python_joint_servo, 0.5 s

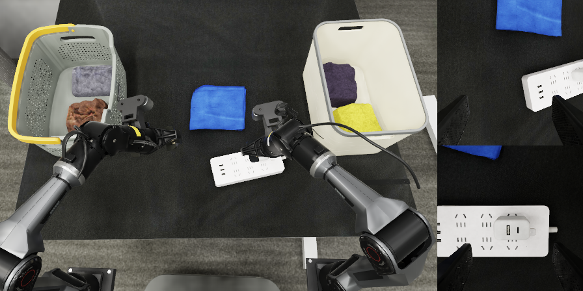R joints 34 93 -70 -10 55 24, 331 -165 140, 25 5 -97, 19 -98 0, 75. L joints -23 92 -72 -16 48 -21, 339 104 198, 29 -39 -87, -2 -92 40, 73. Camera 36 -21 958, 35 -2 -94, -4 -100 0
right.servo_j([0.593, 1.631, -1.228, -0.174, 0.966, 0.422])
right.gripper.move(0.075)
left.servo_j([-0.396, 1.607, -1.256, -0.279, 0.832, -0.364])
left.gripper.move(0.073)

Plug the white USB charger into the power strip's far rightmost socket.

finish()
